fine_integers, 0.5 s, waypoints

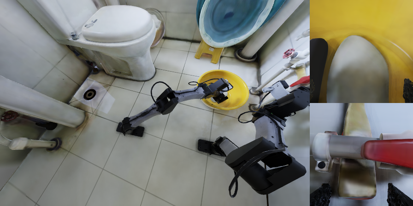R 279 -551 280, 58 -82 -5, 7 -1 100, 60. L 382 -308 49, 43 -63 -65, -82 -57 1, 93. Camera -82 5 734, 40 19 -90, 22 -97 -10
27881,-55082,28038,15443,5329,4368,6047,38172,-30785,4863,22563,-11805,10315,9290

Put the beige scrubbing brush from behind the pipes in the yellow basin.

28328,-56107,27776,15585,5388,4174,5972,40004,-29378,16364,19665,-11772,9793,9394
